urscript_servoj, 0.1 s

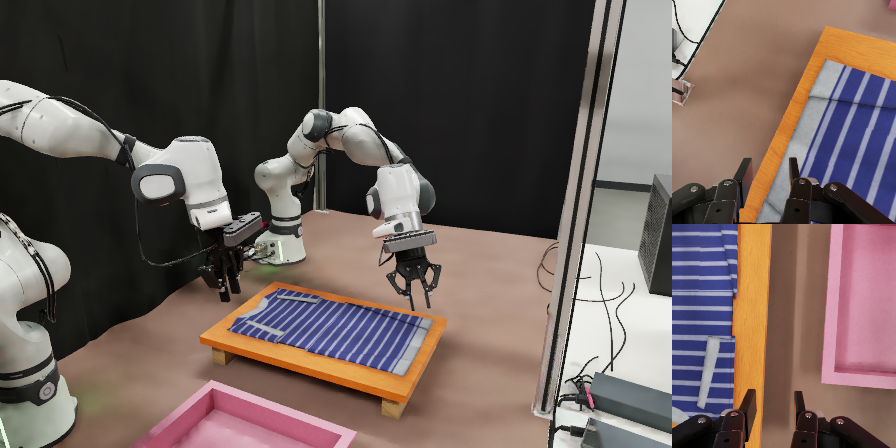R joints 0 -37 47 -150 28 128 24, 295 -222 254, 16 5 -99, 2 -100 -4, 35. L joints -15 43 -28 -83 27 148 16, 667 31 185, 34 -30 -89, -89 -42 -20, 34. Camera 948 -1052 768, -40 86 -32, 91 42 0
servoj([0.0047, -0.6498, 0.8119, -2.6129, 0.4801, 2.2377, 0.4132]) # right
rq_move(155) # right
servoj([-0.2644, 0.7586, -0.4851, -1.4571, 0.4760, 2.5830, 0.2743]) # left
rq_move(156) # left

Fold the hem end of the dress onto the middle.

servoj([0.0664, -0.7137, 0.6374, -2.7219, 0.5511, 2.1795, 0.2594]) # right
rq_move(157) # right
servoj([-0.1357, 0.8565, -0.6505, -1.4082, 0.3984, 2.5655, 0.6110]) # left
